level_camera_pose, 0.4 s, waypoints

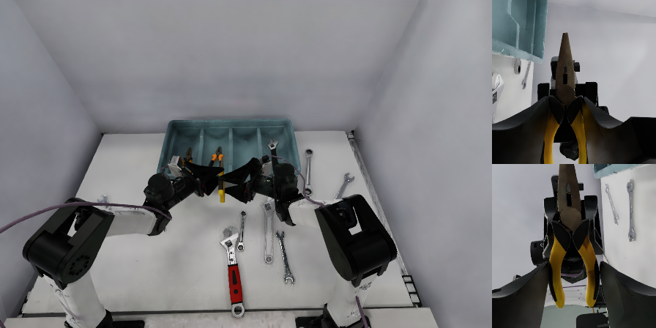R -61 630 422, -91 10 41, 5 99 -12, 57. L -82 634 461, 71 3 71, -4 -100 9, 39. Camera 799, 0 79 62, 100 0 0
R485657355409510541505599488057 L479659365571503571496400509039

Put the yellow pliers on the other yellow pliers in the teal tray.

R484655355408507539504600491016 L479662365570508571497401514000
